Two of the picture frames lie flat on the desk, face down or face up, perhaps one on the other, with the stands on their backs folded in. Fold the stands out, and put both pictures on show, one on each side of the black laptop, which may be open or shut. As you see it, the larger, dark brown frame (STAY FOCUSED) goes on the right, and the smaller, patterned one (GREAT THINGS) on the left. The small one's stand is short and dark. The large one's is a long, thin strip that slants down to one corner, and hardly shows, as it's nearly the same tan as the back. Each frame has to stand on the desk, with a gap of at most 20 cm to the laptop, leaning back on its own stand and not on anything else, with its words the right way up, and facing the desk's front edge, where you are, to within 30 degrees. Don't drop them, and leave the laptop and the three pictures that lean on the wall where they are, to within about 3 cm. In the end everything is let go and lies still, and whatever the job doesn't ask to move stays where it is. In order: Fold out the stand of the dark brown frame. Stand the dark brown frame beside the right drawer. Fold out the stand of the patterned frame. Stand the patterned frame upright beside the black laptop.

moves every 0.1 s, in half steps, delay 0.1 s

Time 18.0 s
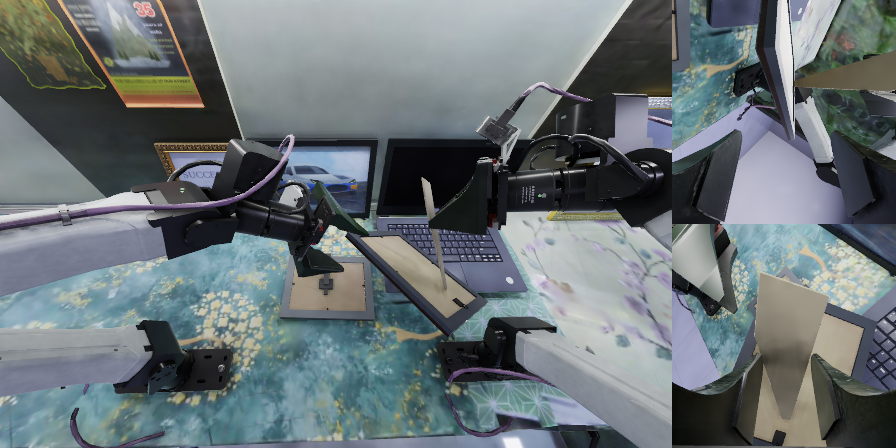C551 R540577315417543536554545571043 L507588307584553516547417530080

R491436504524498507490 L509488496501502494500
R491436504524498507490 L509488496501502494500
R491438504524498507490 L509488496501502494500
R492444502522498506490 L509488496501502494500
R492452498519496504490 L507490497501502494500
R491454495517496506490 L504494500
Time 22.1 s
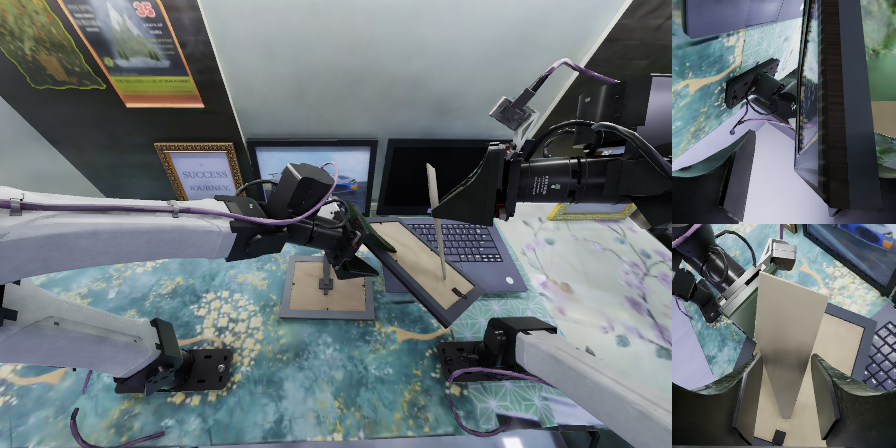C551 R540571316417539539553539575043 L523597307586550510545416531051

R498490499 L506490513506494501485
R497492501 L501502510503494507500
R497492501 L499502509503496507500
R499492502 L499504509503496507500
R499492502 L499504509501496505468
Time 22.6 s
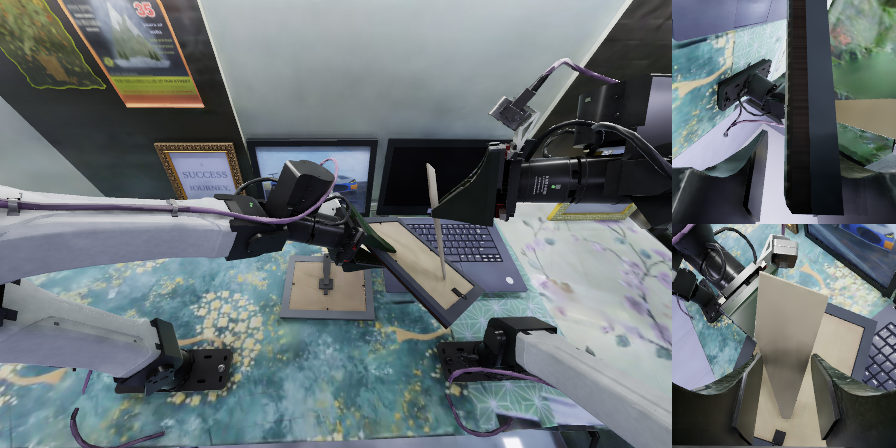C551 R539570315416538539553540575043 L524595308587548511543415530032

R499492502 L499504509501496505468
R499492502 L495516504501496510484
R500494500 L493520503501498510486
R499494502 L492520502501498510486
R500494500 L492520502501498510487
R500494500504502505490 L492520502501498510490
R502492501506504506490 L492520502501498510490
R501492498508504510490 L492520502501498510490
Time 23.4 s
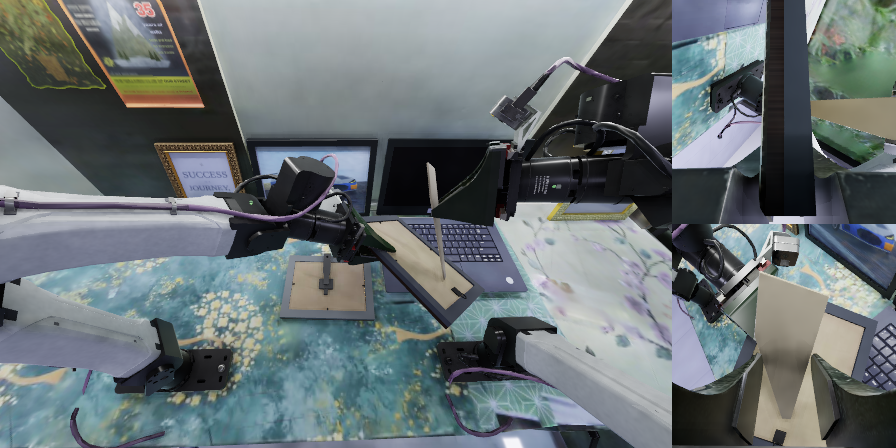C551 R539570315416538539553539575043 L525593309588546513541414529014

R501494498509506512490 L492520502500498512490
R502494501509506512490 L492522502498496511490
R502492504509506512490 L492520502497496510490
R501490505507504511490 L492520505497494510490
R500490507507504511490 L491518506497494510490
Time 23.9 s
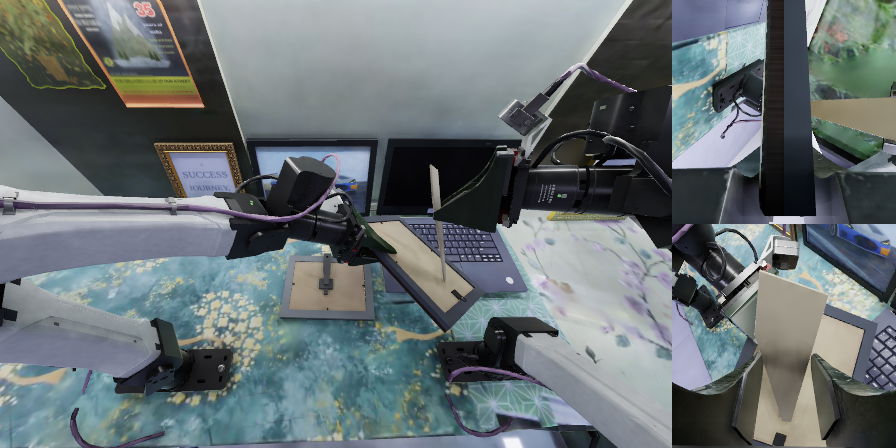C551 R540570314416534543554538575043 L525593308588546512542413527014

R500492507506504509490 L491520506497494510490
R500492507505504508490 L491520506497494510490
R500492507505502508490 L491520506497494510490
R499492509503502507490 L491520506495494509490
R499494509503502507490 L491522506495494509490
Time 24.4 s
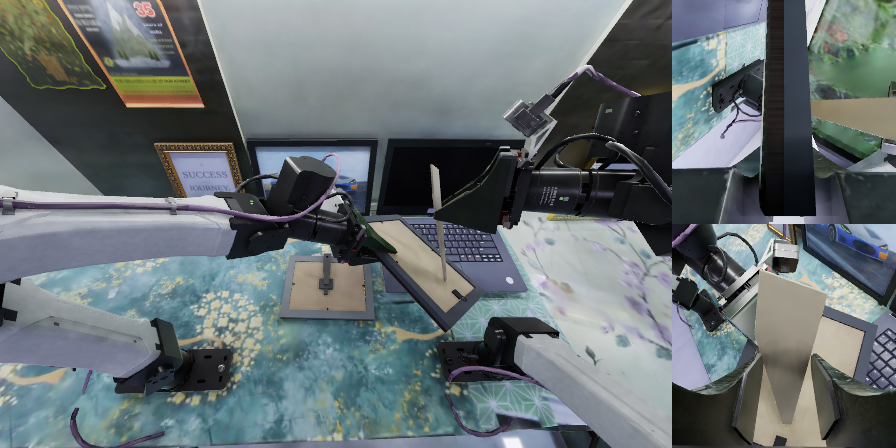C551 R540570314416532544554538575043 L525593308588546512542413527014

R500494507503502507490 L490522505495494509490
R500494507503502507490 L490522505495494509490
R500494507503502507490 L490522505495494509490
R500494507503502507530 L490522505495494509490
R500494507503502507530 L491522504495494509490
R500494507504502505527 L491522504495494509490
R502514504 L501494503
R503526502491504495500 L513460506507502485490
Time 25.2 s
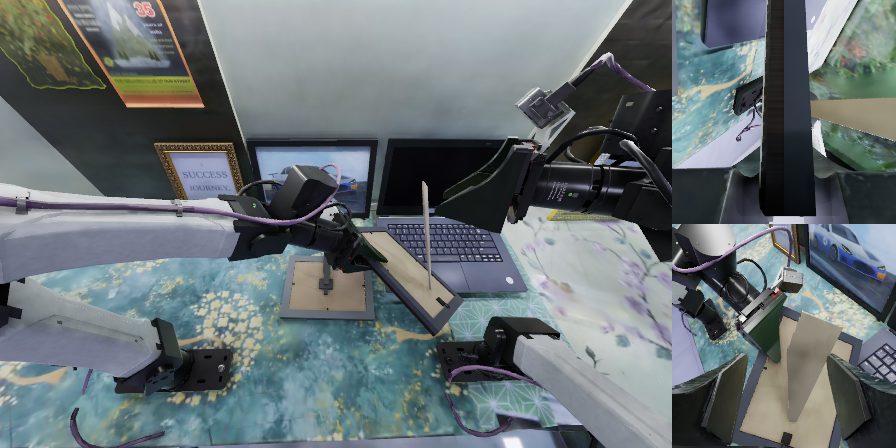C551 R539565314414524545551535578072 L521602308581557513551421533014

R505532503490504494500 L520446510510504480490
R507534504488504493500 L521442508511504478490
R525528494488504493500 L524442507511504478490
R544524482488504493500 L524440507510504476490
R557518471486504492500 L524438510510504476490
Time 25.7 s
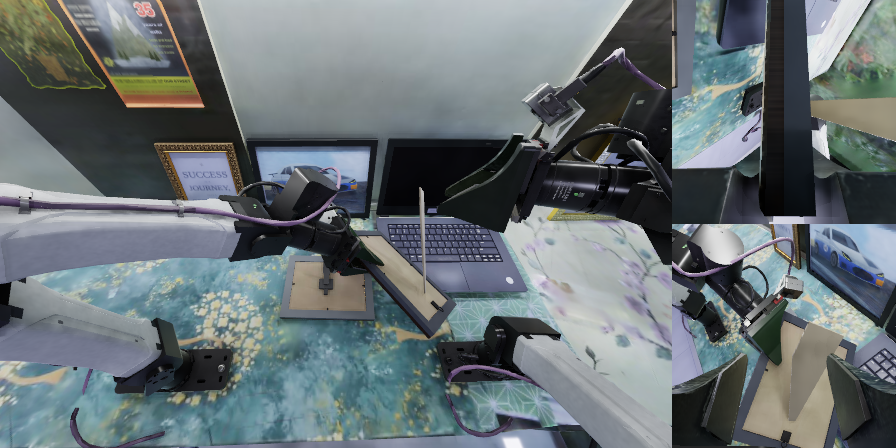C551 R541564314415522547552534578072 L520604308579560513553423534014

R555514456485498493500 L524438510510504476490
R530506450473502502500 L525438508510504476490
R508498449462510512500 L526438507510504476490
R490484447456520518500 L526438507510504476490
R486478454452528522500 L525438508510504476490
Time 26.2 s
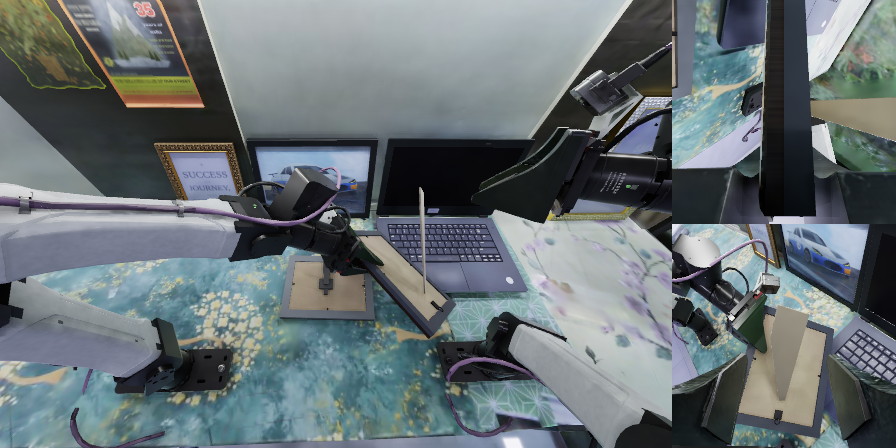C551 R552560315420525555560537571072 L520604308579560513553423534014

R487478459449534525500 L524438510510504476490
R494482471447540526500 L524438510510504476490
R501488482447544526500 L519424511516490470490
R505492491446546528500 L512410514523478465490
R508494495450548528500 L507396516529468457490
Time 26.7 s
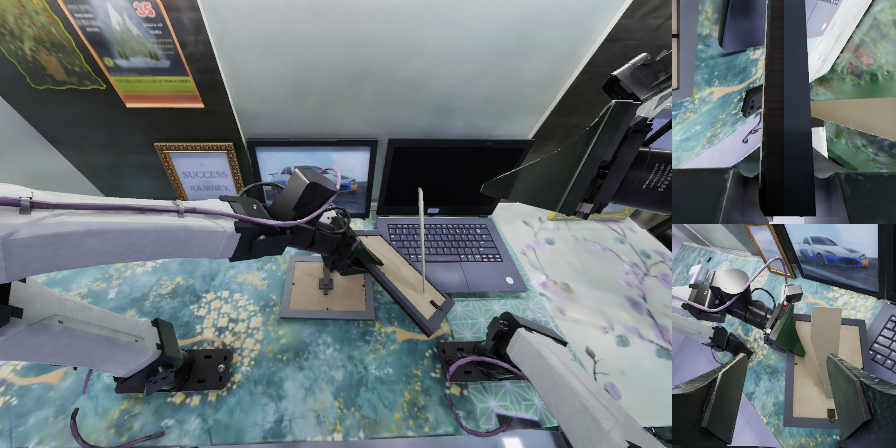C551 R548551307426523563562559552072 L520605308578561515553423535014

R509492496455550529500 L511366516537464447490
R511500502464538520500 L524356522534472444490
R516498505464540520500 L528346531534468441490
R516508508471530513500 L529360529528476447490
R516502505472534516500 L522358525530470443490
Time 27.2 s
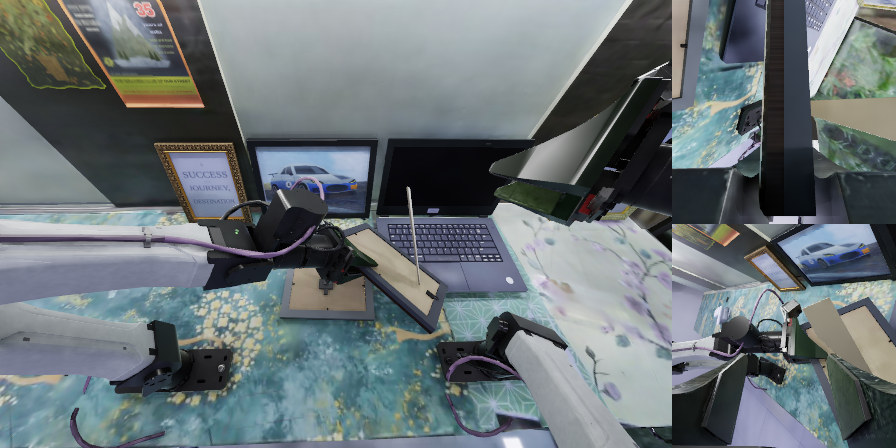C551 R548547306435523572559576529072 L517603307577556532546418533014

R515496502471538520500 L517346529532466440490
R515500502475534515500 L517350526528472442490
R516508505480524506500 L518354528523480444490
R517506506477528512500 L514346532524474442490
R519510507479524508500 L514356523522478445490
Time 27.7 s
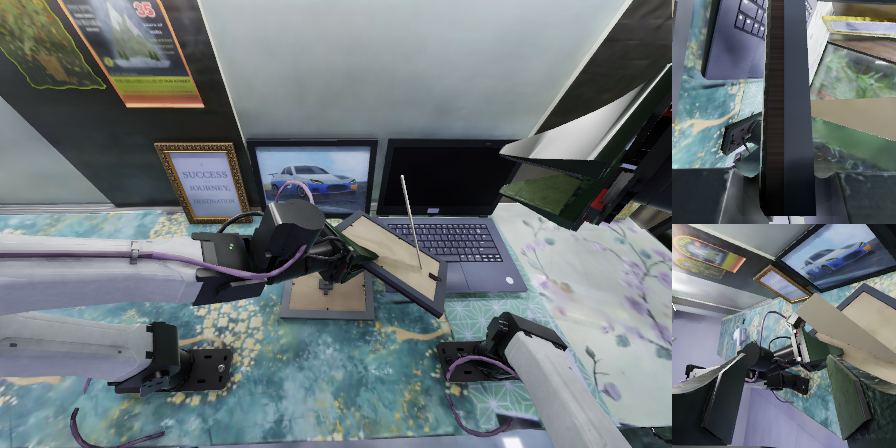C551 R548543305443523579551585512072 L517599310573547549536412530014

R520498505477532514500 L508344529522470441490
R519506504480528509500 L509350527521476442490
R519514504481522505500 L509358524517482445490
R520506505479528511500 L504348528519476441490
R520508505481526507500 L505354522518480443490
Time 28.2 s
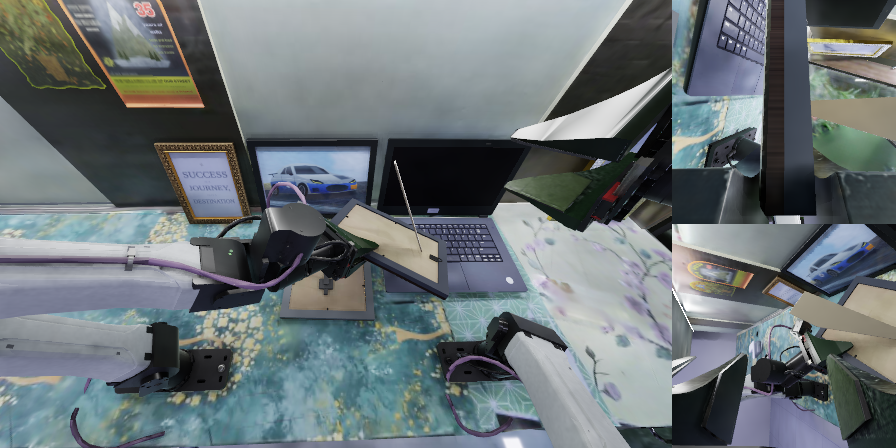C551 R548540305448522582543590504072 L517595313569540560529408528014

R520514505481522505500 L500340531520472437490
R519522507484518500500 L502346524517478440490
R517524506486514496500 L502352520516482442490
R517528506486512496500 L499342525517476438490
R516528505487512494500 L501346522516480439490
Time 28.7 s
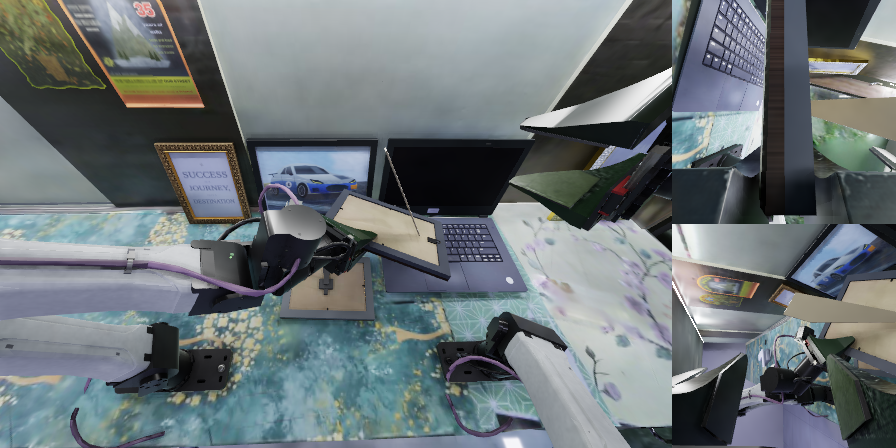C551 R549538305451522585539592499072 L516591317563534570521406526014

R514526504487510494500 L503350518515484441490
R512528503487508494500 L502336527516478435490
R516526505487510494500 L505340522517482438490
R516526505487510494500 L507344516516486439490
R514526504487510494500 L510354511514492443490
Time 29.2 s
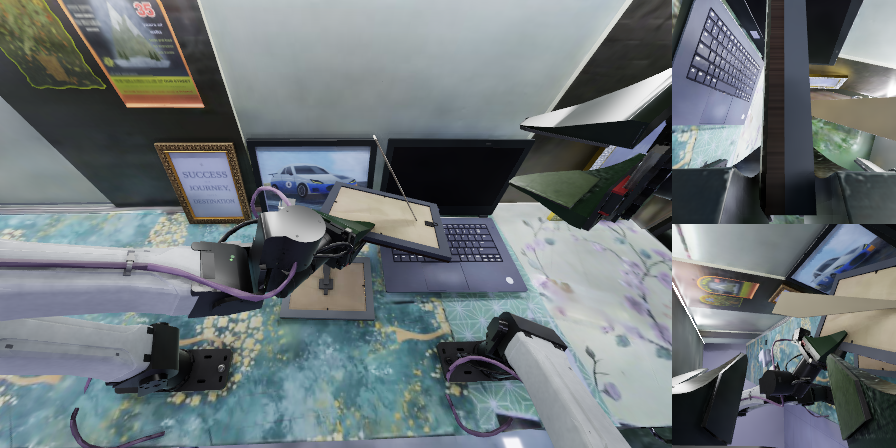C551 R549538305452522585539592498072 L514587320558528577514404525014

R512528503487508494500 L508340521515482437490
R512528503487508494500 L509342520514484438490
R514528504487510494500 L510346518515486441490
R514528504487510494500 L517336522517482433490
R514528504487510494500 L517348518515484437490
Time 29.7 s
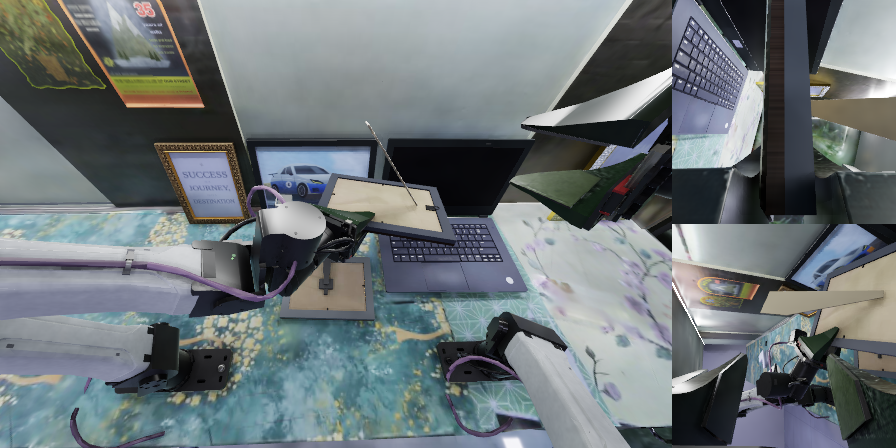C551 R549538305452522585538592498072 L514583322554523581506403523014

R516528505487510494500 L516356512513488440490
R516528505488510493500 L514344516516484435490
R514528504487510494500 L512350514515486437490
R512526503487508494500 L510356511513490440490
R514526504489508495500 L505362508512492442490
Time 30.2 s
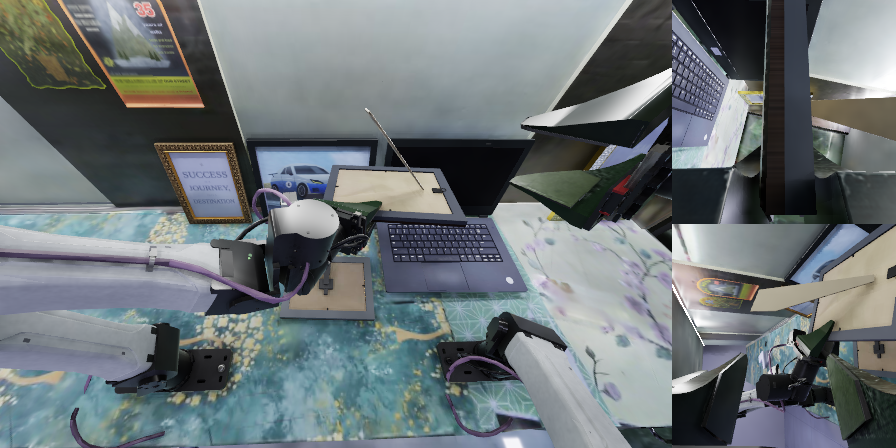C551 R549538305452522585539592497072 L517578325549516586498402519014

R514526504489508495500 L517362503513494440490
R511526502489508495500 L529358502515494437490
R505524499489502495500 L534358497516496435490
R507524500489504495500 L528360496517496438490
R512524503489508495500 L520360498517496438490
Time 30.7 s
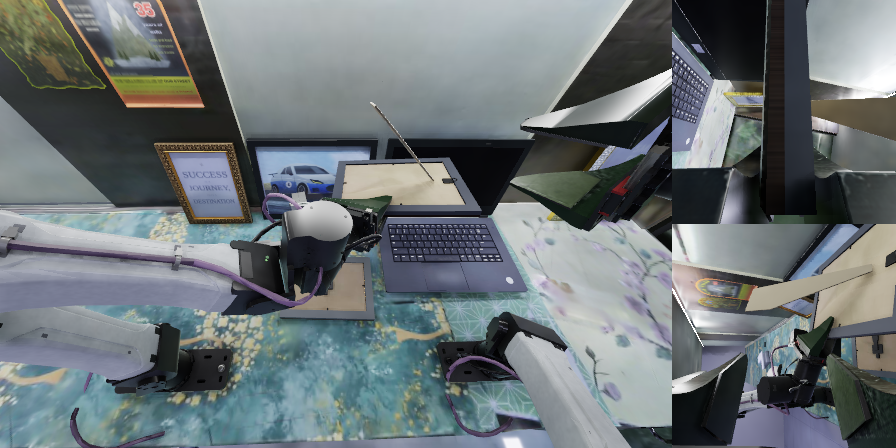C551 R549538305453523585539592497072 L522576325548511587491402517014

R511524502489506495500 L514360499516496439490
R511524502489506495500 L513364498515498441490
R511524502489506495500 L511368497514498443490
R509524501489506495500 L512372496514498446490
R509524501489504495500 L509376494512500449490
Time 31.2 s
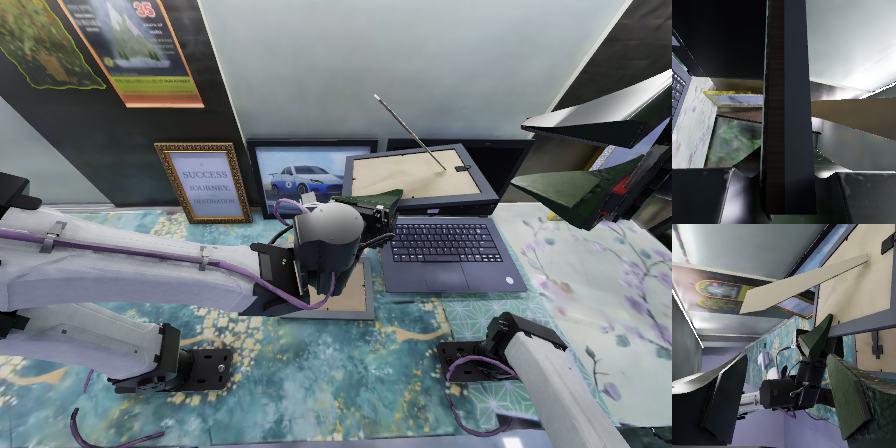C551 R550538306453523585539592497072 L526572326547504588483402514014

R509522501490506497500 L501380494513500452490
R508520502490506497500 L497382493512500453490
R506520501490504497500 L496384495512500453490
R508520502490504497500 L496388495511502455490
R511518505491508499500 L497390493510502457490
